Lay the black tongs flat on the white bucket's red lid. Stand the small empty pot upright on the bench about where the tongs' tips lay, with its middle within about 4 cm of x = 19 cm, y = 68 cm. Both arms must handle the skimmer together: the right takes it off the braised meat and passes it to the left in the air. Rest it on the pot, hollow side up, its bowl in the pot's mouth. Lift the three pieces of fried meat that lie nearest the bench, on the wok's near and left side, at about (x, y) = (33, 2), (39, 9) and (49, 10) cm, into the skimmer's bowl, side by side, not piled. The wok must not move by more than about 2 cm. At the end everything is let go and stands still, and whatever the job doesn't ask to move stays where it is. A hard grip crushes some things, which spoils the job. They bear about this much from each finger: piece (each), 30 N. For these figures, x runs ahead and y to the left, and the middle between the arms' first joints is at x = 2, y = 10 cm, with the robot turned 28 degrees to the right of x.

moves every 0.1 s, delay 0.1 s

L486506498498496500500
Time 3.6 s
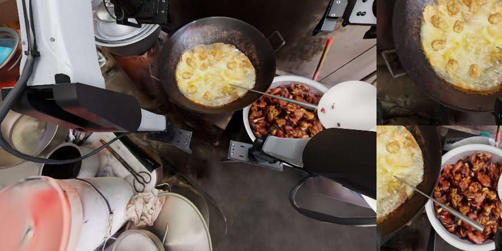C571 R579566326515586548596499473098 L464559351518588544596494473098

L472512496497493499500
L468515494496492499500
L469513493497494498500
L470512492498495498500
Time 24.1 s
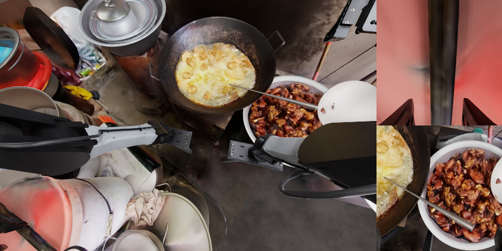C571 R590570322517586548595498469098 L380573212492596474534527590043

R531510492505493499500 L486480547497513505500
R521508496504492500500 L488487536499510503500
R521510497503492501500 L488494535500510502500
R526510496504493500500 L486497537501511501500
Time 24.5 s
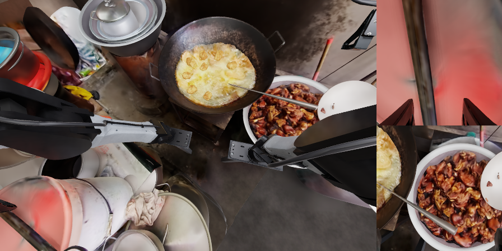C571 R599573318517585550595498470098 L376568224486595474544530585043

R533512494504494500500 L484496545501513502500
R524511497504494500500 L488493536501510503500
R523511497504493500500 L488492536501510503506
R526510495505494500500 L487494539501511503506
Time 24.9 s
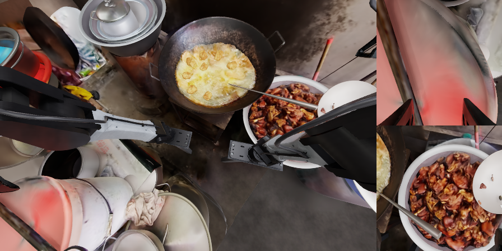C571 R610576316517583552596499471098 L371569234483596476554529579046

R532513492505494500500 L484495547502514503500
R525510496505494499500 L488495538502511503500
R524509495505494499500 L486499535502511502500
R526510492506495498500 L483504537503513501500
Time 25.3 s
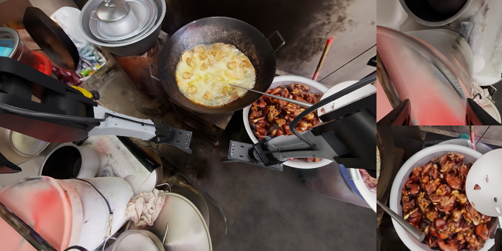C571 R619581312516582554596500472098 L367569245480596478563529572049

R533514488506495499500 L479508542503516500500
R523510493505495499500 L484509532503513499500
R522511492505495498494 L482518525504513496500
R526509490507495497494 L479528521504514494500
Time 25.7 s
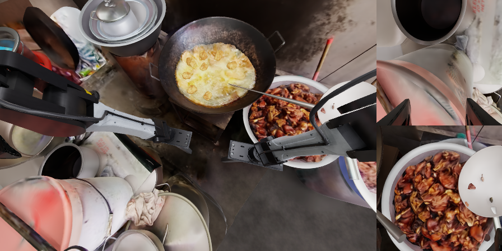C571 R628586307515581556596501473095 L362569254478596482571529564049

R531514485507496498500 L473535523505517493500
R523511491505495498500 L480525520504514495500
R521509491506495497495 L482528515504514494500
R524507488507495495495 L480531510504515494500
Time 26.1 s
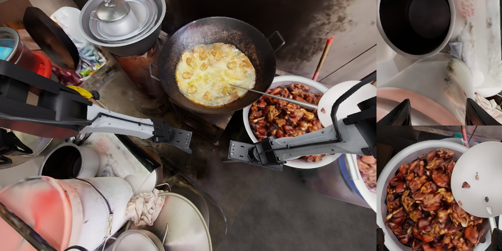C571 R636592302513580559597503474090 L356579258484598487580521556049

R530513483507496495500 L475538509504516493500
R523509488506496496500 L479530509504513495500
R521508489506496496495 L481529508504512496500
R523507486506496495495 L482529507504512497500
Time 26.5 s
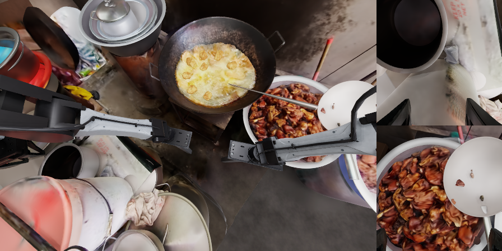C571 R642599296513578561597504475086 L351590258492599491588512547049

R527513481507496495500 L480536506504512496500
R523511485506496495500 L485532506504510496500
R521511485506496495493 L489534505503508497500
R522510484506496494493 L491536504503506498500
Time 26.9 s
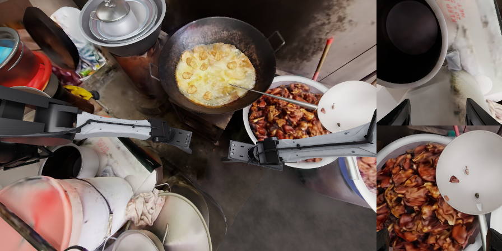C571 R648606289512576564597504476080 L346600257494600492591509540049

R525514479507497494500 L496546504504506495500
R520512484506497495500 L499540504504505495500
R519513484506497495493 L500543504504504495500
R521512482506497494493 L500545504504503495500
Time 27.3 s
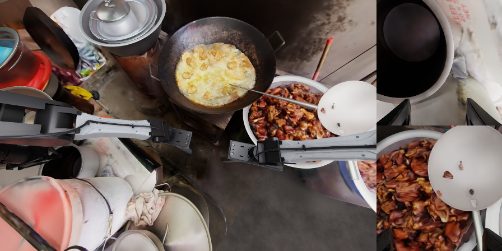C571 R653612283512574566597505477073 L344611257495600493593507536049

R523516477506497494500 L502551503504502495500
R519514481506497495500 L504544503504501494500
R518515482506497495493 L505529504504501495500
R519516480506497495493 L503515503504501497500
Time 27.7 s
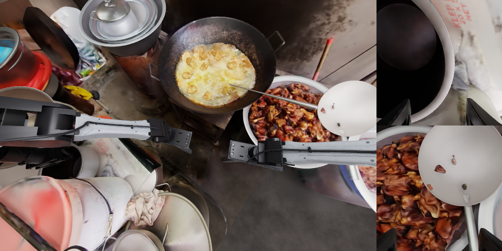C571 R659619275513572568597503478067 L344622257499600494593503535049

R521519475506497495500 L502509503503501499500
R515514482505498496500 L502509503503501499500
R515516483506498496493 L502509503503501498500
R517517482506498495493 L502508503503501498500
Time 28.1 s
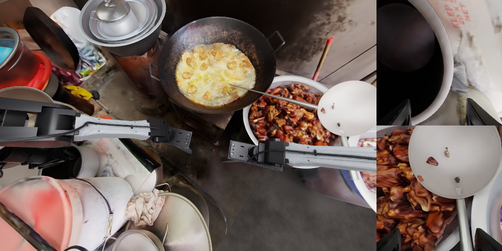C571 R664626268513570570598502479060 L344623257499600494594503535049

R520523477506498496500 L502507502503501499500
R513518482505498497500 L502506501
R513520485505498496495 L501504501
R514522487505498495495 L500502501
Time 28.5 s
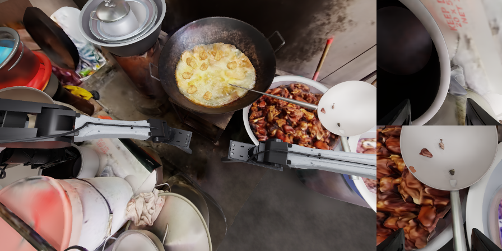C571 R668634261513568572598503480055 L345624257500600497594501534049

R515530484506499496500
R509524488505499498500
R507527492504499498500
R508528495504499496500
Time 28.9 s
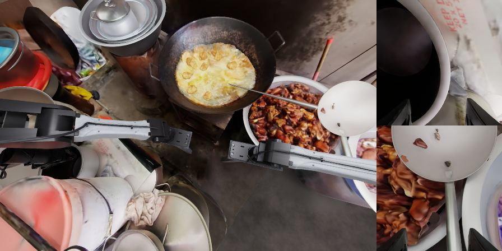C571 R670644257512567574598503481053 L345624257500600497594501534049

R508533496504500496500
R505528496504500497500
R503524497504500498500
R504520498503500497500
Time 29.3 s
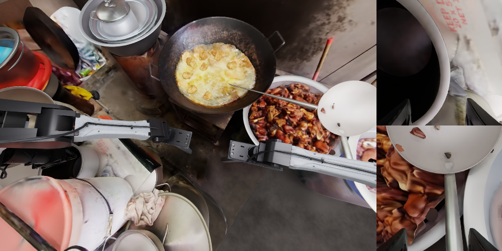C571 R671654256512566574598503481053 L345624258500600497594501534049

R506519499503500497500
R504517500503501498500
R504515500503501498500
R503512500503501498500
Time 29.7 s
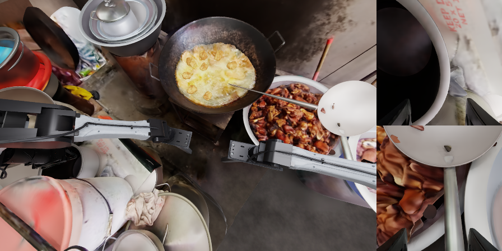C571 R672659256513566574598501482053 L345624257500600497594501534049

R501513501504501499500
R500514501504501500500
R499514502504501500500
R500513501504501500500
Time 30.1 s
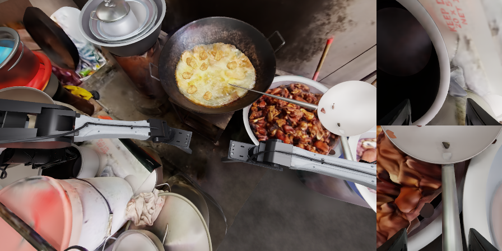C571 R672663256513566574598501482053 L345624257500600497594501534049

R500509501504501500500
R500507501504501500500
R501504501503501499500
R502502501503501499500
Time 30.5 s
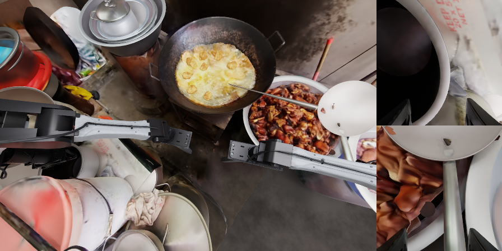C571 R672664256513566574598501482053 L345624257500600497594501534049

R501502500503501499500
R500502500
hold
R502499500
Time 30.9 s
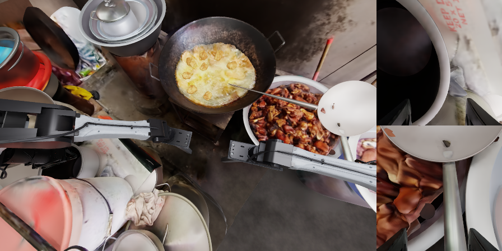C571 R672665256514564576598502481053 L345624257500600497594501534049

hold
hold
hold
R507513502497499496500 L501509499
R514527504495498493500 L501518499
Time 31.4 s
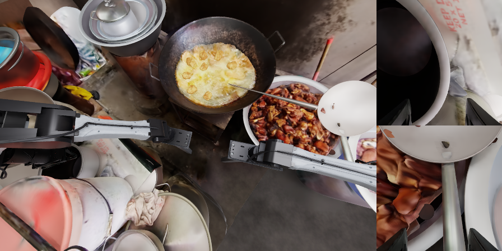C571 R674666255517564575598498480053 L344625257499600497594502534049

R510530506496498495500 L503518500
R504536507497499499494 L504521500
R504536508497499499494 L503524499
R503535507497499500493 L503526499
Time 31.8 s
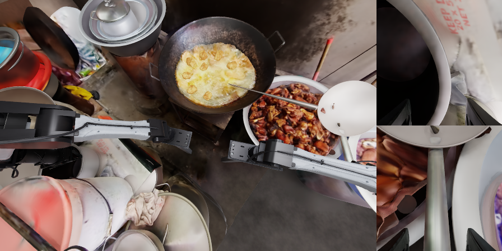C571 R677677255521564574598489481047 L345633258499600497594502534049

R500535506498499503500 L504527499
R499530505498500503500 L503522499
R499526504498500502500 L502516499
R500517504498500502500 L501510499
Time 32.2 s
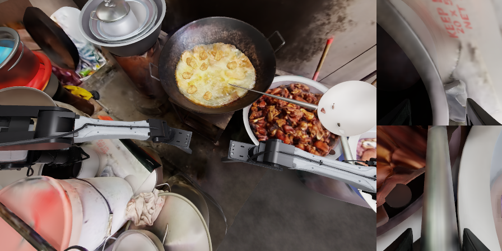C571 R677687256521564574598489482043 L346641258500600497594501534049

R500511504498500503500 L500506498
R500507504498500503500 L501503499
R500506504498500503500 L501502499
R499506504498500503500 L501501498
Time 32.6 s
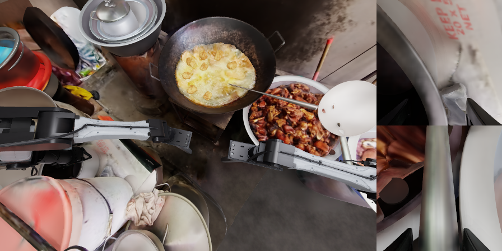C571 R678689256522564573598488482043 L346643258500600497594501534049

R498506505498500503500
R497506505499500503460 L500500498500500500460
R497506505499500504460 L500500498500500500460
R497506505499500504470 L500500498500500500474
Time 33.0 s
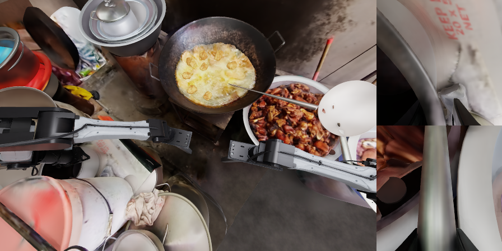C571 R678689255522564573598488482031 L345643257498600497594503534008

R497505505498500503470 L502500500500500499492
R497505504498500503470
R496505504498500504490
R496505504498500504490
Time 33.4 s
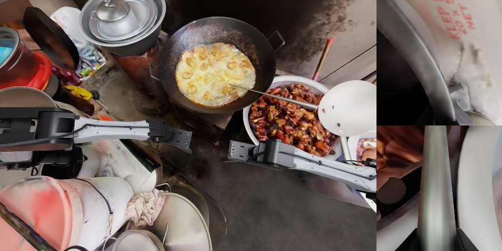C571 R678689256522564574598488482031 L345643257499600497594502534005

R497494503498500503490 L502493503
R497484503499500503490 L504487506
R496469504499500503490 L510485512
R500454500 L515483516
R504439495497499497490 L514483515
R508430496499498494490 L506483512
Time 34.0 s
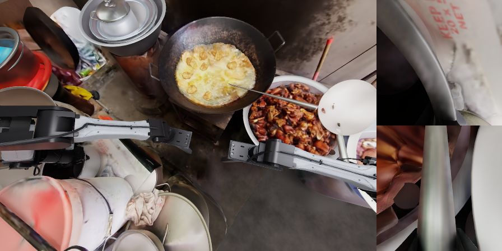C571 R673687257516569571598497481031 L349643259501600497594500535005

R510427498502499491490 L501483509
R513435499505499489490 L500483508
R514435502508499488490 L499483508
R515433505510499487490 L497484507499502503496
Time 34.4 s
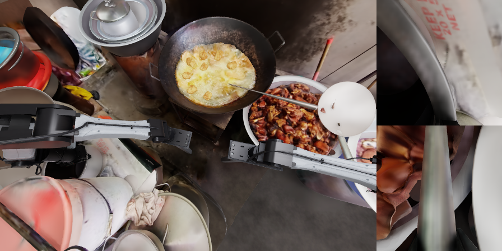C571 R671680254512575565598500482031 L351643260503600497593498536005

R515431506511499486490 L493484504499501504496
R518429506512499485490 L491485501499501505496
R519430507514499485490 L490487499499501505496
R519432508514499484490 L490488497499500505496
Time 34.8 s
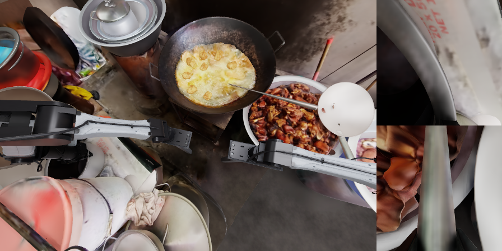C571 R669676253509577563598502482031 L352642262505600498594496535005

R521433508514500483490 L490489496499500505496
R522432507514500483490 L491491496499499504496
R521432508515500483490 L492493496499499504496
R520434508515500484490 L493496496499499503496
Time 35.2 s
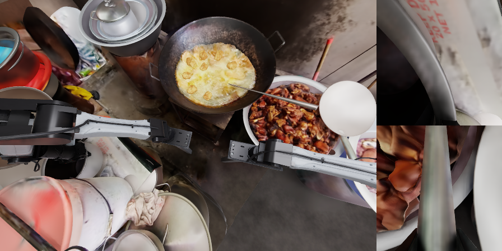C571 R670673253509577563598502483031 L351640262503600497594498535005

R520436508515500483490 L494497497
R521438508515500483490 L495497497
R521440508515500483490 L496497497
R520441508515500483490 L496497497
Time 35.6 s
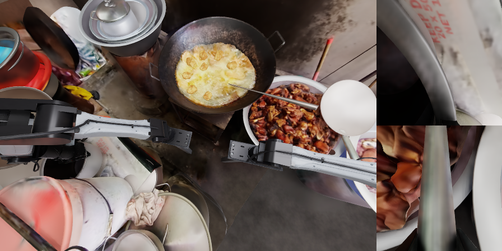C571 R670672253509577563599502483031 L351640262502600497594499535005

R520441508515500484490 L496497498
R520441508515500484490 L497497498
R520444510515500484490 L497498498
R519451511515501486490 L497498499
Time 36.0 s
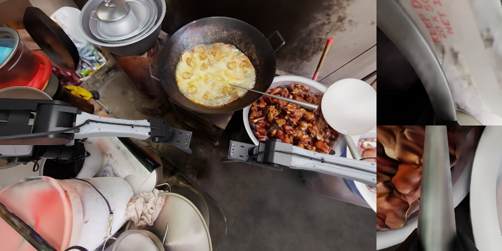C571 R671667253512577563599497485031 L351640262502600497594499535005

R514462511515502489490 L497498499
R509475511514502493490 L497498499
R504486511512501497490 L497498500
R503492510509501498490 L498498500
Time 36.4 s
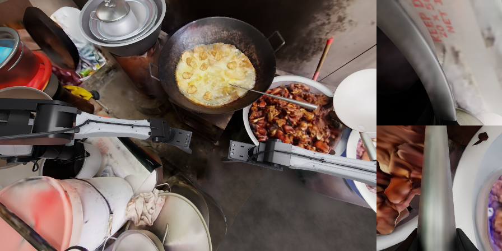C571 R675659254518571568598490484031 L351640262502600496594500535005

R503494508507501498490 L498499500
R502496507506501499490 L498499501
R501498505504501500490 L498499501
R501499503 L498499501
